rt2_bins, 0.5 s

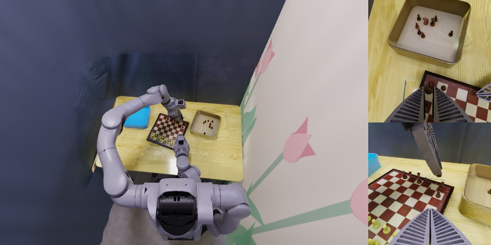R 448 9 51, 83 7 -56, 9 -100 1, 0. L 563 2 84, -2 -35 -94, -100 6 0, 14. Camera -95 -33 1272, 47 1 -88, 0 -100 -1

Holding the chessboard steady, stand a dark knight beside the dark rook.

0 129 131 120 128 130 128 255 130 134 124 129 129 126 233
